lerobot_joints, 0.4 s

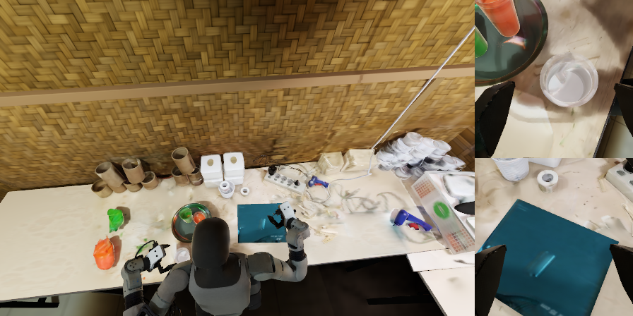R joints -8 -46 -47 -40 8 81 77, 236 -264 193, 70 37 -61, 42 -90 -7, 82. L joints 48 44 57 -31 -31 5 -84, 94 231 143, 35 -67 -65, -89 -45 -2, 81. Camera -115 -58 1088, 61 -4 -79, -7 -100 -1
{"right_j1.pos": -8.4, "right_j2.pos": -45.6, "right_j3.pos": -47.0, "right_j4.pos": -40.1, "right_j5.pos": 8.5, "right_j6.pos": 80.6, "right_j7.pos": 77.4, "right_grip.pos": 100, "left_j1.pos": 48.4, "left_j2.pos": 43.6, "left_j3.pos": 56.6, "left_j4.pos": -30.9, "left_j5.pos": -31.4, "left_j6.pos": 5.0, "left_j7.pos": -84.1, "left_grip.pos": 99}

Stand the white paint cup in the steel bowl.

{"right_j1.pos": -8.4, "right_j2.pos": -45.6, "right_j3.pos": -47.0, "right_j4.pos": -40.1, "right_j5.pos": 8.5, "right_j6.pos": 80.6, "right_j7.pos": 77.4, "right_grip.pos": 100, "left_j1.pos": 50.0, "left_j2.pos": 43.3, "left_j3.pos": 56.5, "left_j4.pos": -31.1, "left_j5.pos": -31.4, "left_j6.pos": 4.8, "left_j7.pos": -84.2, "left_grip.pos": 100}
